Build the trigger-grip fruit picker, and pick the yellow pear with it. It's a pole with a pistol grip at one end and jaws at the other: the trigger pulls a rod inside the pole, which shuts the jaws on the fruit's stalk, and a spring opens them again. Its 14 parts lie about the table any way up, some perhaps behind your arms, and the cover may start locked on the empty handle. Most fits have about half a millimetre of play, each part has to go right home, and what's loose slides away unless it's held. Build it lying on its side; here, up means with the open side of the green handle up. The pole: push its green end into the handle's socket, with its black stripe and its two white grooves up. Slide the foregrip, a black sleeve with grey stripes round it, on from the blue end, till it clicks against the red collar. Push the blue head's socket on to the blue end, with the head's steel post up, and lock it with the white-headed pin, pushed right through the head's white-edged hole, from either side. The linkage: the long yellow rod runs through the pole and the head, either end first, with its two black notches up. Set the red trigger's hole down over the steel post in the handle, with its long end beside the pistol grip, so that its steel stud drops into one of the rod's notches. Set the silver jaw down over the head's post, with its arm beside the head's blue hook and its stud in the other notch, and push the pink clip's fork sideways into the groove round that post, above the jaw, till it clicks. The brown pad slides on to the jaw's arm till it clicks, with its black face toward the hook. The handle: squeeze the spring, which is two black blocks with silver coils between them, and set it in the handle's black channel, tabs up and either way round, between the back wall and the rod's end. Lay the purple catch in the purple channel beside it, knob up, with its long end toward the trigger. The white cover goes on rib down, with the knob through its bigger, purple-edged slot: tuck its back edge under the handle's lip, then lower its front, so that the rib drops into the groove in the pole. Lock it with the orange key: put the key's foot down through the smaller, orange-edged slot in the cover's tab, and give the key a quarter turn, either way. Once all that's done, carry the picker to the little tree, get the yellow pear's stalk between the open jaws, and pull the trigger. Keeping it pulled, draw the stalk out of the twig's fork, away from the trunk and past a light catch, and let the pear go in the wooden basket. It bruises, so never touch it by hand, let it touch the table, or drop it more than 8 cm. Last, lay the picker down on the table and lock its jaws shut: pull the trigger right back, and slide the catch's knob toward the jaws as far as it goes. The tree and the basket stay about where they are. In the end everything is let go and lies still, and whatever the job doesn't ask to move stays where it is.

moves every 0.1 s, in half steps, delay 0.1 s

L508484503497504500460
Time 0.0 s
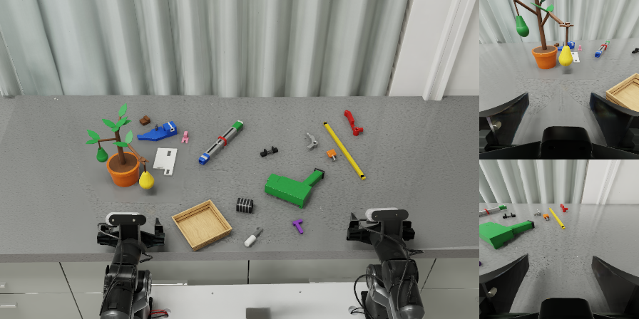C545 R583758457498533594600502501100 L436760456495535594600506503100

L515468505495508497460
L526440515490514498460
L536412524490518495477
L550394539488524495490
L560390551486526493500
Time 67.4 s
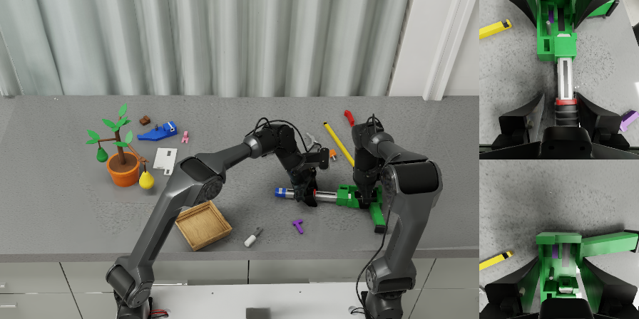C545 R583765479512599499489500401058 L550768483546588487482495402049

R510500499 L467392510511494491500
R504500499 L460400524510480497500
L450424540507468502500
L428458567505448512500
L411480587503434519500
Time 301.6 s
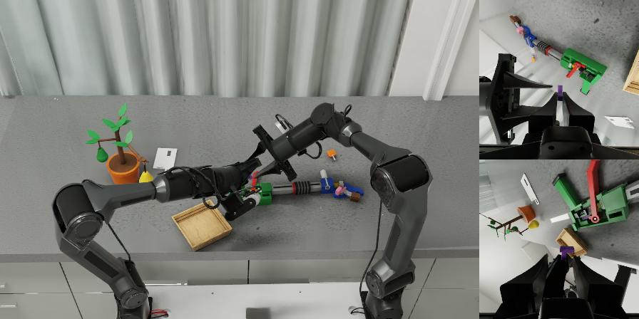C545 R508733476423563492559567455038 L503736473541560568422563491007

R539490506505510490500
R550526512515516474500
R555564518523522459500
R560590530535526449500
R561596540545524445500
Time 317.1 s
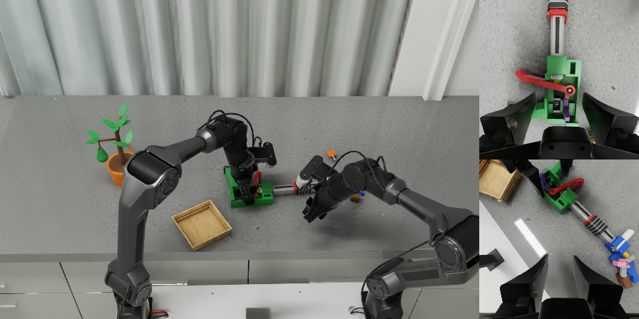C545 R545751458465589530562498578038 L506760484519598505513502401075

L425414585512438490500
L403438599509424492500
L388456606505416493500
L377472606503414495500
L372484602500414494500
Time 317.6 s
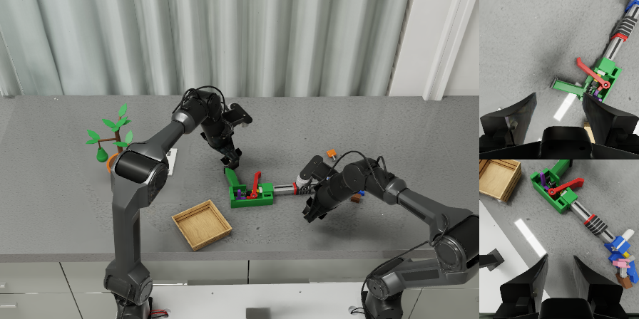C545 R545751458465589530562498578038 L490746503520596521558506419075

L367500593499416496500
L361508587499418496500
L368520574497424497500
L376528564496432498500
L395538550493444501500
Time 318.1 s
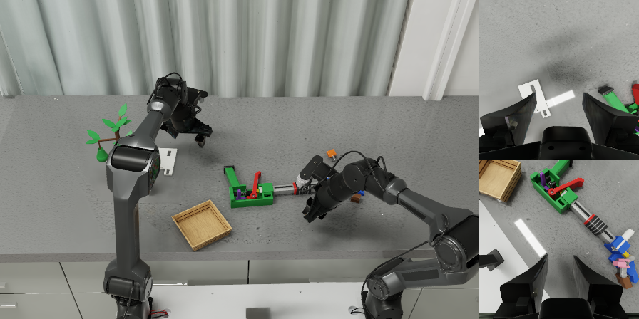C545 R545751458465589530562498578038 L464749520509596526593500464075

L412544539493456501500
L430536526494466502500
L440526520497474503500
L458506515501484504500
L474492512504492505500
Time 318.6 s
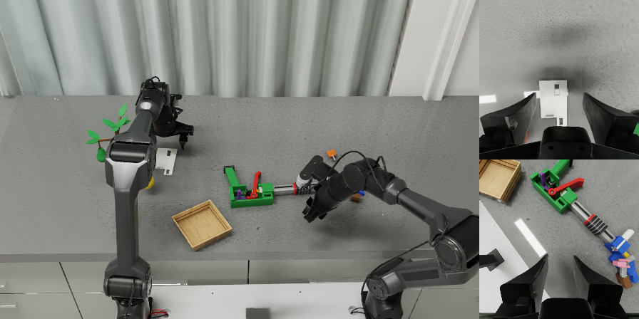C545 R545751458465589530562498578038 L451760525504598519600498491075

L482484510507498505500
L484484506507498505500
L483486504507498505500
L485486505507498505500
L488486505505500503500
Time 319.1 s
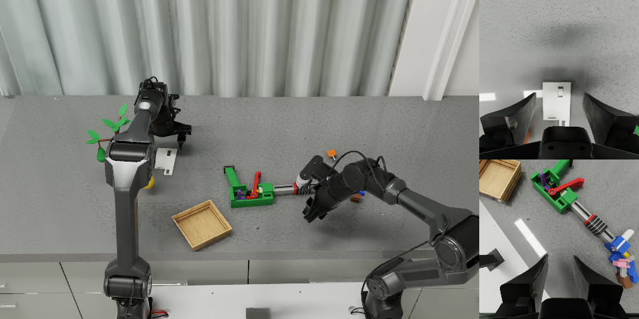C545 R545751458465589530562498578038 L449760526503598519600498493075

L491488502
L494490500
L497494500
hold
hold
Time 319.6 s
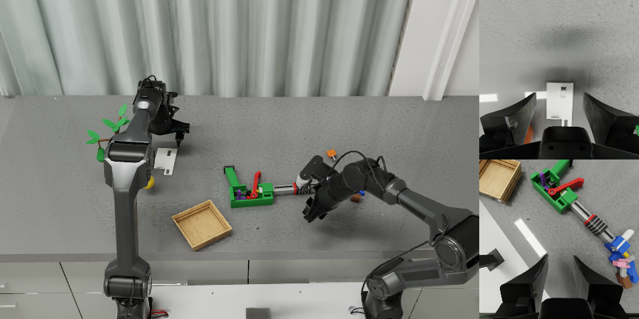C545 R545751458465589530562498578038 L448758527502598521600500493075

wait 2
L501518502496500501500
L504532502490500501500
L504548505490500501500
L504556505490502501500
L502550506
L503542503
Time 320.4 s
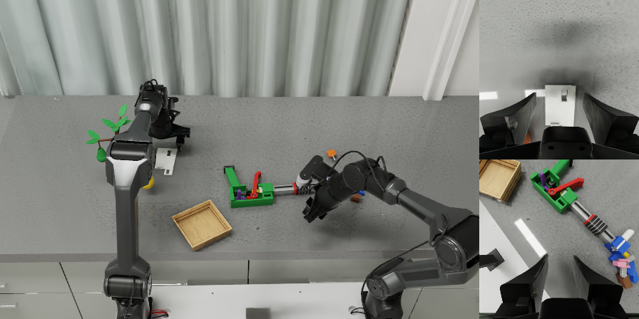C545 R545751458465589530562498578038 L448764527502598518600500493075

L501528502
L502518499
L502512499
L502510499
L503508497
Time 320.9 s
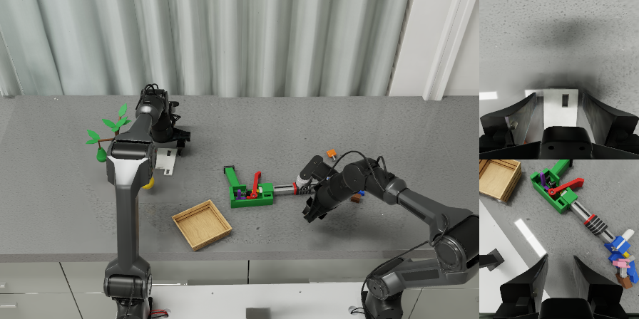C545 R545751458465589530562498578038 L448768528501598517600500493075

L503508497
L502508499
L502506499
hold
hold
hold
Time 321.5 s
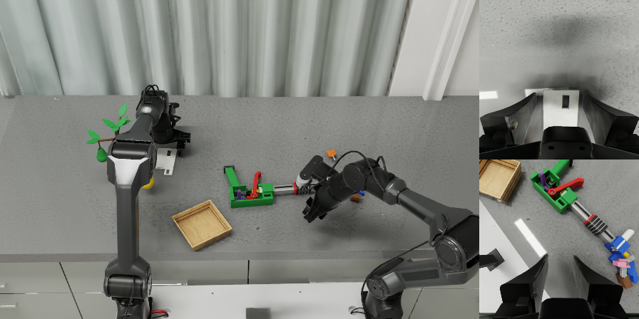C545 R545751458465589530562498578038 L448769528501599516600500493075

hold
L502498499500500500460
L502498499500500500460
L502498499500500500460
L502500499500500500460
L502500499500500500460
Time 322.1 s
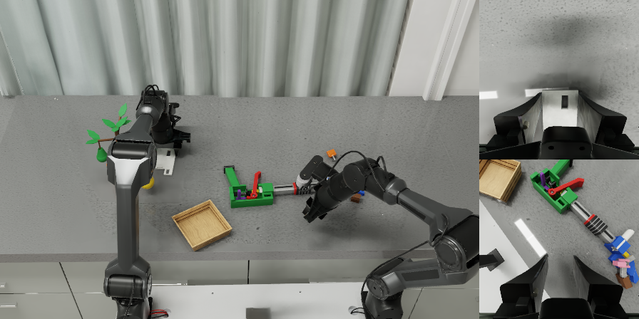C545 R545751458465589530562498578038 L448769528501599516600500493056

L502500499500500500460
hold
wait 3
R494496502499510508538 L503480497502500499490
R490494503498520513538 L506460498503500497490
R482488510495536525523 L537450482503498485490
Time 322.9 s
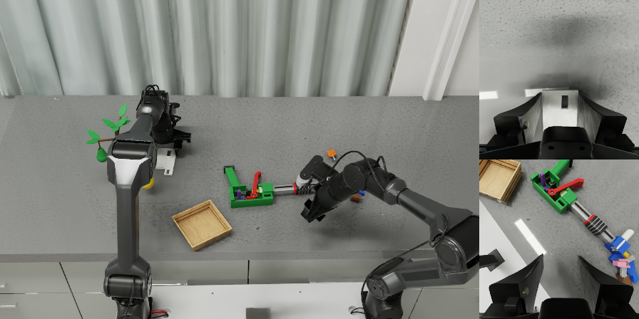C545 R545751458464588531564499577062 L448768527501599516600500493056

R478486514495548534505 L568444468502496472490
R472480516492556543500 L605446450499494456490
R469478516489562552500 L627454436494492447490
R469478516486564557500 L635452427489490441490
R469476516484564561500 L636446425488488439490
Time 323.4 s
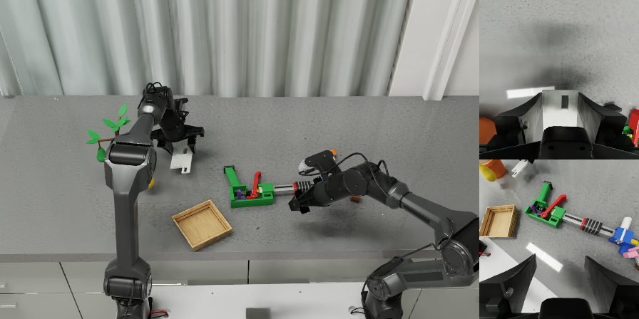C545 R540747461455580540584522549076 L464759518522596516598479495056

R468474515482560565500 L633440425485486436490
R466470513481558567500 L632436423484484435490
R468468512481554569500 L630432418480480430490
R469464510478552572500 L627428415476478429490
R472462508478546572500 L619424411469472424490
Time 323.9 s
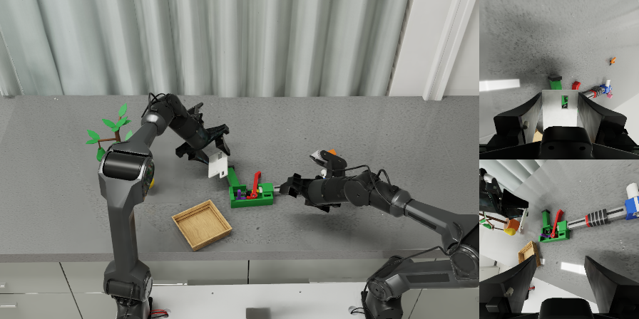C545 R533742462444565551577564504076 L489747501556582510582443507056

R474460507477542575500 L615422409463468421490
R474456504476538576500 L593442420460464426490
R474454501474536577500 L575462433458462433490
R476452500471532577500 L550486451460462445490
R477452498470528579500 L537498463461466452490
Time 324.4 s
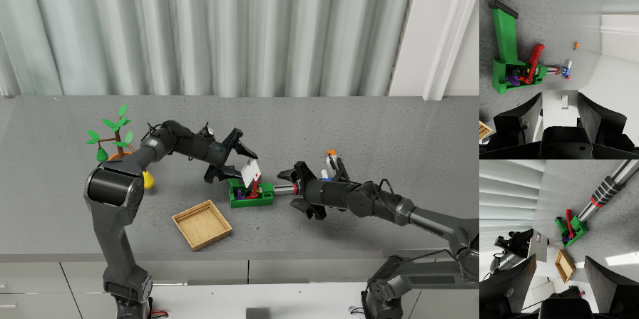C545 R529736462433547557534588468076 L506738482583554513547419535056

R477460498473524573500 L523504478469472461490
R480466499474520567500 L517504483473478465490
R480474501480514557500 L515496493481486474490
R477480504485508547500 L514492501487494482490
R468490506495502531500 L515488503490498485490
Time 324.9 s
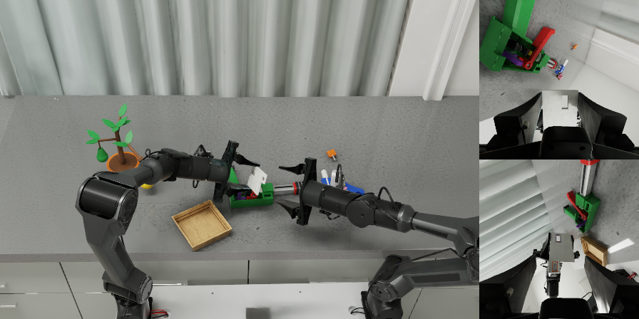C545 R525731461426528561486582445076 L508740477588542522526419553056

R460498508503496516500 L515488503491500487490
R467500507508496506500 L514490501491502487490
R480494504510496502500 L514490501491502487490
R489486502513496502500 L513492500491502489490
R491484502511498504500 L510494499493502492490
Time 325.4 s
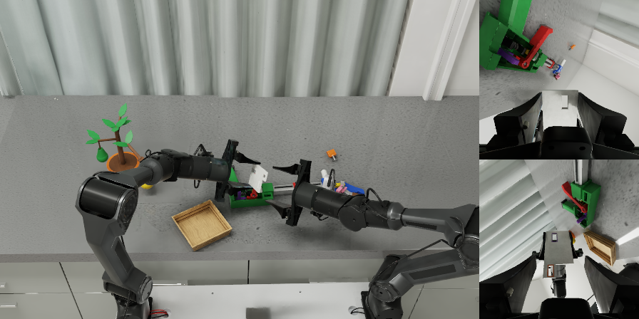C545 R520733462425526560479578441076 L509739477589540523522419554056

R491484502511498504500 L507496499496502495490
R491484502513496502500 L504496499
R494488502510498502500 L503496500
R496492501506498500500
R497496500
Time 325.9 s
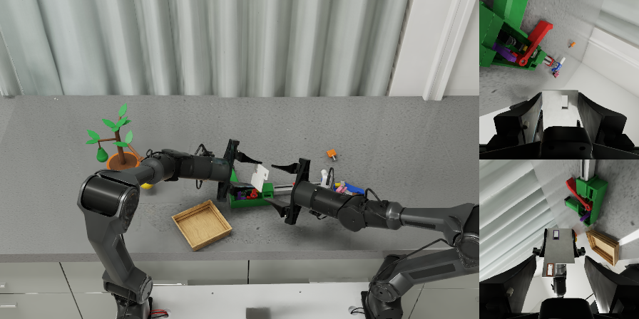C545 R520732462424523561479580444076 L510739477590538521521420556056

hold
hold
R494502508500502500500 L500500500499502498490
R486504515497504497500 L501500502499506496490
R481506521497506497500 L501500502498508494490
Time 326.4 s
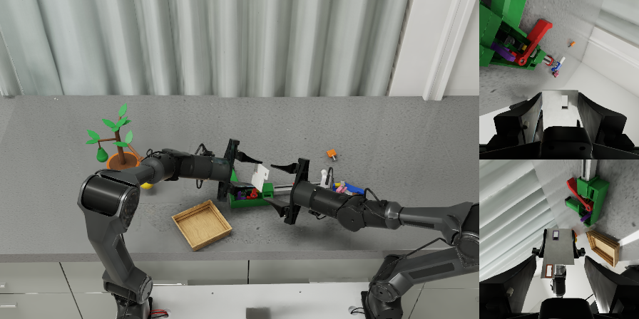C545 R519732463424523561480581444076 L511739477591537520521420556056

R480504525497508497500 L501500502499508493490
R480506525497508497500 L500498503500508494490
R480504525497508497500 L501496502502508493490
R480504525497508497500 L501496502502508493490
R478504524497508497500 L500498500501510492490
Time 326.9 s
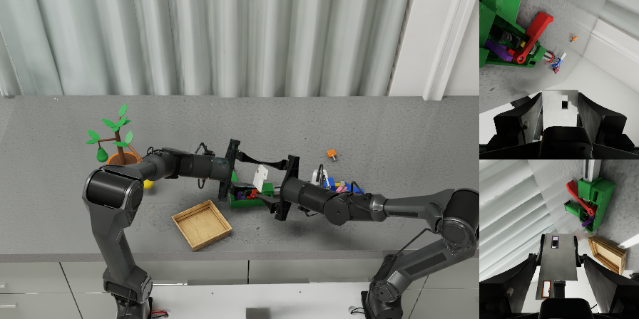C545 R514735468428527564480580444076 L511739477593534514521421557056

R480502523497508497500 L500496500501508492490
R483502520497506497500 L500496500501508492490
R489498512 L500494500500506494490
R495496504 L500494500
R499492498 L497494500
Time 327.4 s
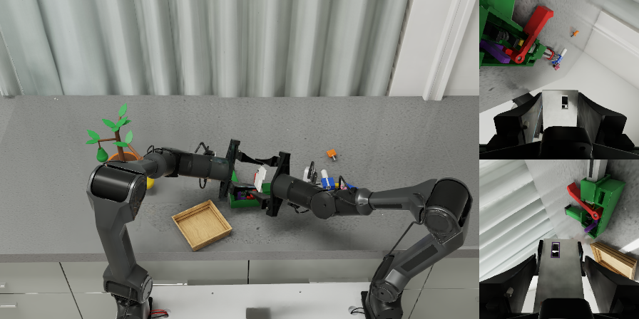C545 R511737472432530566480580443076 L512740477595531509521421557056

R500492497 L499496498
R500492497 L499496498
R500492497
R500492497
R500494497
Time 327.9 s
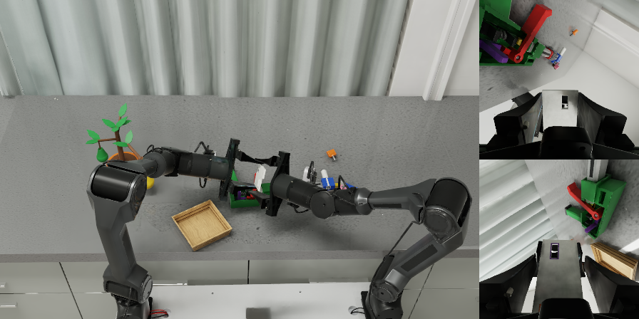C545 R511737472432530567480580443076 L512739477595530508520420557056

R500494497
R502496496
R500496497
hold
hold
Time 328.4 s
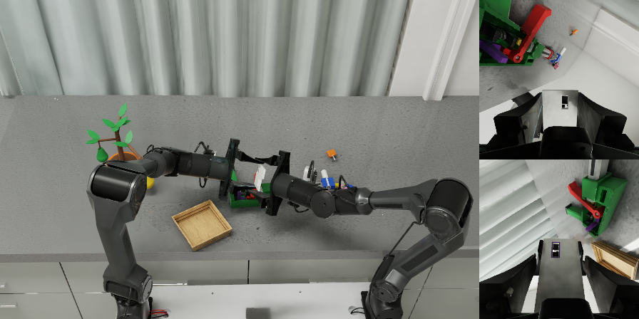C545 R511736472431530566480580443076 L512739477595530508521420556056

hold
R502500499
R503498497499502498500
hold
hold
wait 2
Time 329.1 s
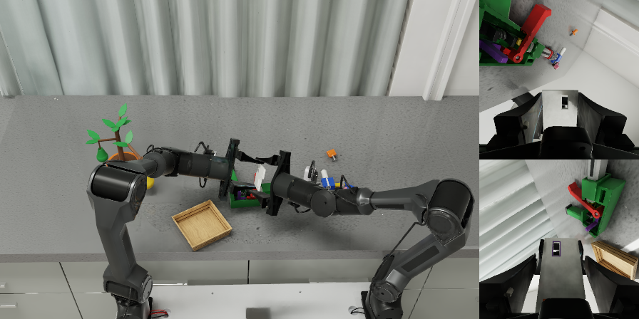C545 R511735472432530567480580443076 L512739477595530508520420556056

hold
R499502498500500500460
R500502500500500500460
R500502500500500500460
R501500502500502500460
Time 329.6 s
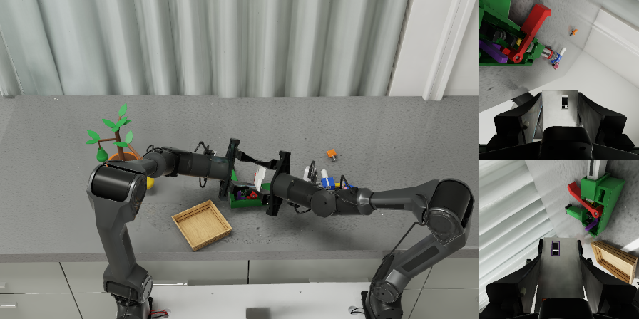C545 R511736471432531567480580443057 L512739477595530508520420556056

R500500500500500500460
R500500500500500500460
hold
hold
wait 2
L500500500500498500515
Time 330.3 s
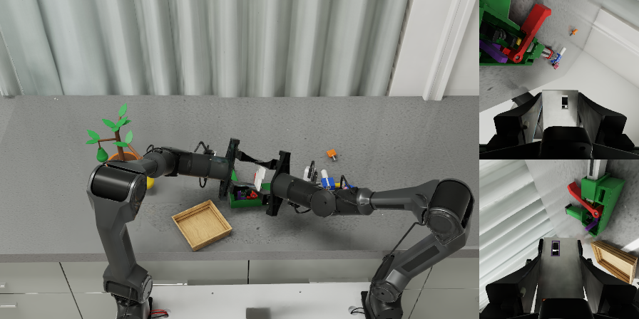C545 R511736471432531567480580443057 L512739477595530508520420556056

L500500500500498500515
L498500501500498500512
hold
hold
hold
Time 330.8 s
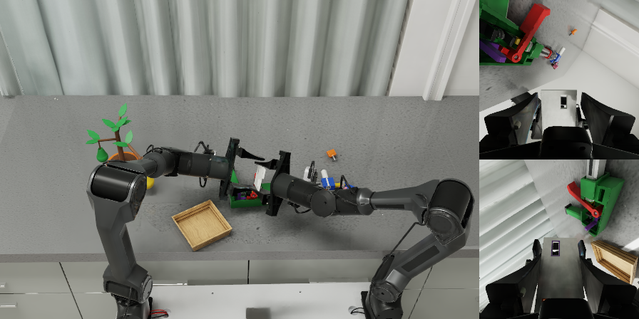C545 R511736471432531567479579443057 L512739477595529508520420557069

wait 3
L489498499
L479494497500502500500
L466490495
L463488487
L469490485497506500500
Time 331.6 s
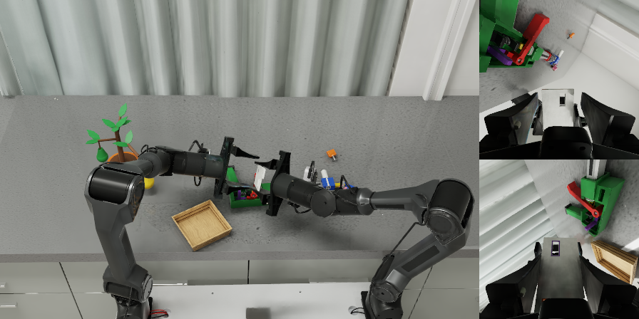C545 R511735471432531567480579443057 L507738478595530511519419556069

L475492487497506500500
R512492505503500495490 L488496489494504500500
R523482509509498489490 L495500491494504500500
R524486516519492473490 L501504483505510506500
R520492523529488460490 L502508475515516511500
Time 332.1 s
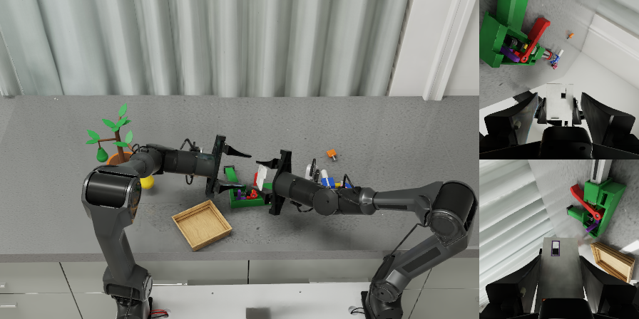C545 R512734472432531566485582446057 L503736477595530510520419555069

R512502529537482447490 L497512466531526521500
R510508531540480442490 L495516460540532529500
R509514535539478441490 L488518458553540537500
R509522535539476438490 L483520459561544540500
R509526535537476436490 L474522467565546542500
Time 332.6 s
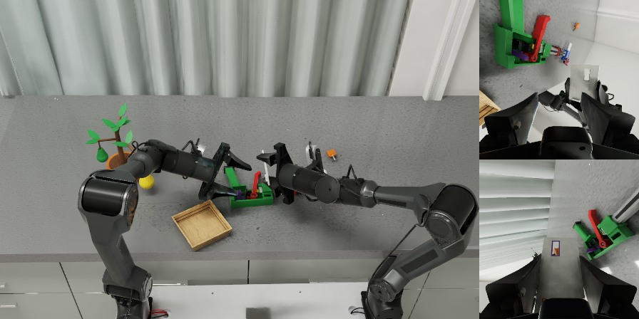C545 R515734477435537566523593471057 L501738470589545501543414528069

R509526535537474436490 L467524473566546543500
R509524535537472436490 L460524484566546546500
R510524536536472437490 L455522494567546548500
R512524535534470439490 L450516503567546548500
R512526535533470437490 L445512513569544549500
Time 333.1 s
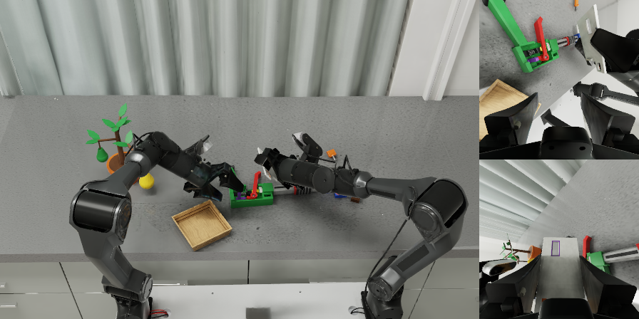C545 R517739484440547565564576505057 L494741463572570500567431472069

R512526535532466439490 L441510524569542549500
R512526535530464440490 L438508532569542549500
R510526533526460441490 L443510541564538547500
R510526531523458444490 L447512546561532543500
R507526526517454449490 L459526551551524535500
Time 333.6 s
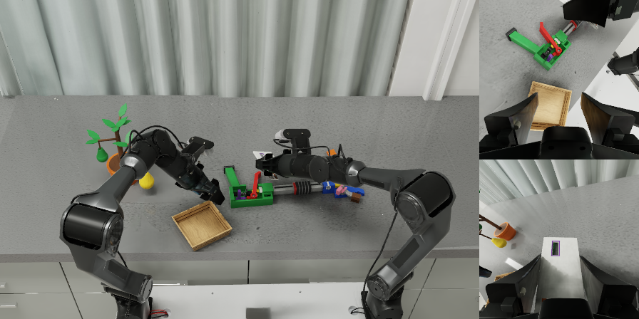C545 R519745490446558561584535541057 L482743463549586511564473428069

R504526523512450453490 L468542554545518527500
R499526517509446458490 L479562547531508518500
R494524511504442462490 L486574541523502512500
R487520500498438470490 L490570538518498508500
R482514492493436477490 L493564535515496505500
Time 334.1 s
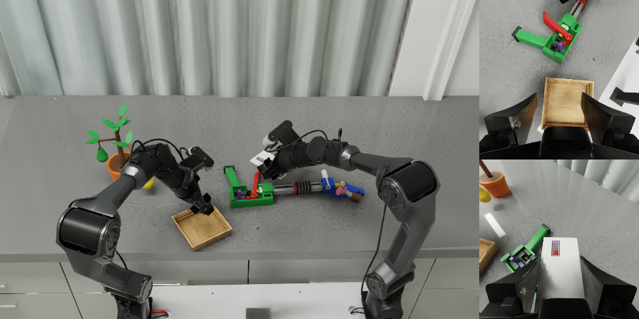C545 R520750496447571547566499575057 L477753464540589520557494418069

R477506480488438486490 L496542535514496504500
R472500471484438493490 L496524535511496504500
R472488464483440502490 L496512535511496504500
R470478459481442506490 L496510535510496505500
R471470454481446511490 L495510534511496506500
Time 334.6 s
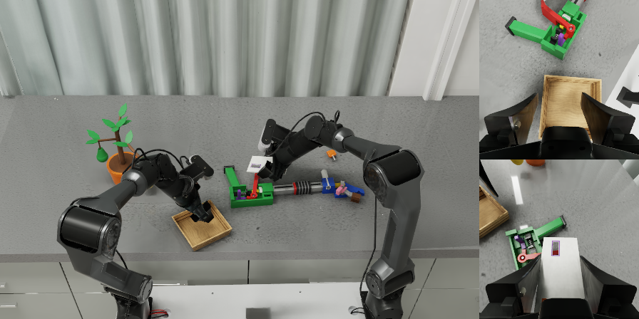C545 R517753496444580522525491596057 L477758464540589521556494417069

R473466450480448514490 L495510534511494506500
R469466442482454516490 L495506531511496504500
R464466436482460518490 L497502521508496503500
R456476430482474518490 L498500513
R448484424480484517490 L498498507
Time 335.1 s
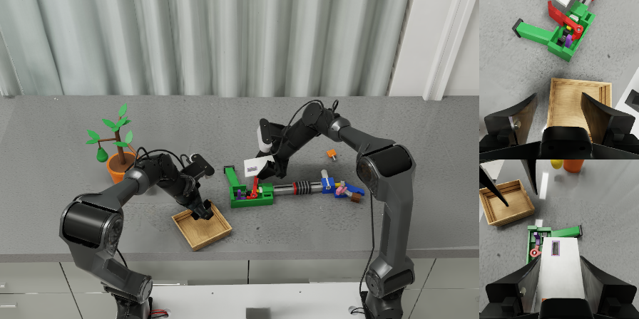C545 R514750493440580503494492600057 L476759468538589525557499418069

R452498428479492515490
R461510436480496514490
R473516450480498514490
R482516460482500513490
R484506463480500514490
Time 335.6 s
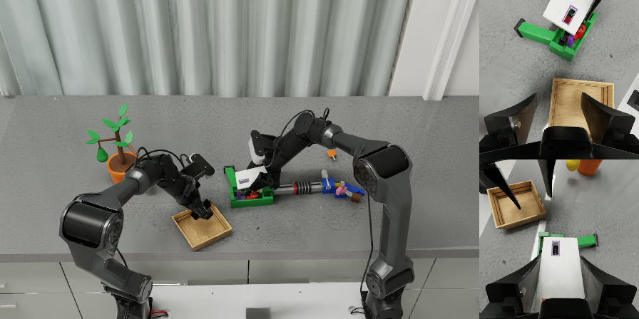C545 R509755486440580499489493599057 L476760468537589526558500418069

R483498465480500514490
R483488465480500514490
R484488463479500513490
R486488462478500511490
R486488462478500511490
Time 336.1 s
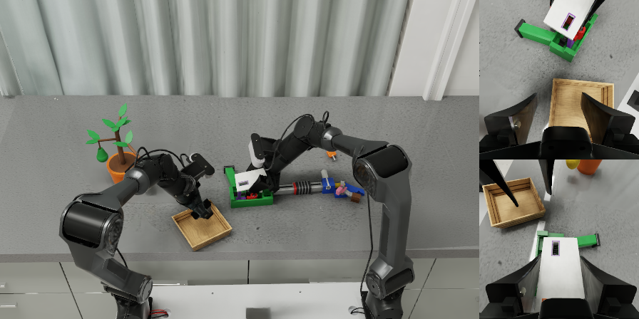C545 R509757486439579500489492599057 L476759469537589526558500418069

R488488468481500511490
R489486475487500509490
R491488484491500505490
R495490491
R499492496
